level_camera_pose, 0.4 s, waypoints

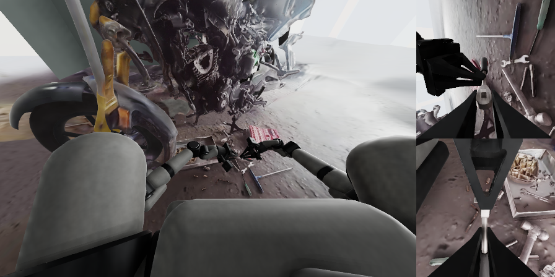R 198 554 397, -81 57 -12, -15 0 99, 7. L 154 541 391, 86 50 12, -48 86 -17, 19. Base. Camera 750, 0 71 70, 100 0 0
R550638349419557488485500599007 L539635348586550512452586483019 B500500500

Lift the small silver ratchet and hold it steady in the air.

L538636348585551512450586493000
